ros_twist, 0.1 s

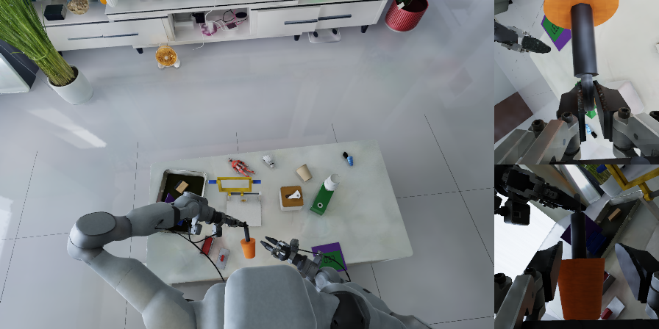R 259 -53 255, 58 80 -14, 48 -47 -74, 49. L 329 26 266, -12 -78 -62, 44 52 -74, 10. Camera 69 29 1474, 42 -2 -91, -7 -100 -1

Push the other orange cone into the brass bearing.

right_twist: {linear: {x: 0.000, y: 0.000, z: 0.000}, angular: {x: 0.00, y: 0.00, z: 0.00}}
right_gripper: {position: 0.050}
left_twist: {linear: {x: -0.018, y: -0.059, z: 0.009}, angular: {x: 0.02, y: 0.12, z: -0.05}}
left_gripper: {position: 0.000}
